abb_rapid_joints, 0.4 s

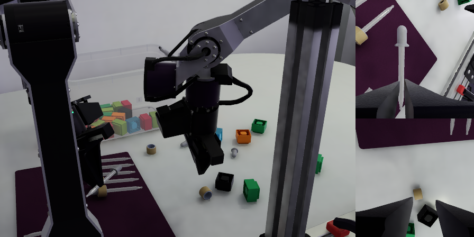R joints 60 112 81 -56 11 -21, 215 7 83, 16 -6 -98, 97 -17 17, 29. L joints -8 110 73 -75 20 49, 244 196 85, -39 -28 -88, -70 -52 48, 5. Camera -355 355 518, 79 -42 -46, -47 -88 0
T_ROB_R: MoveAbsJ [59.5,112.3,80.9,-56.5,10.6,-20.6], vmax, fine, tool0;
T_ROB_R: g_MoveTo 29.3;
T_ROB_L: MoveAbsJ [-7.7,109.6,73.0,-74.6,19.5,48.6], vmax, fine, tool0;
T_ROB_L: g_MoveTo 4.9;

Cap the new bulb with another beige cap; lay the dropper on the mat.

T_ROB_R: MoveAbsJ [57.8,116.2,82.9,-60.4,7.9,-16.3], vmax, fine, tool0;
T_ROB_R: g_MoveTo 30.1;
T_ROB_L: g_MoveTo 0.0;
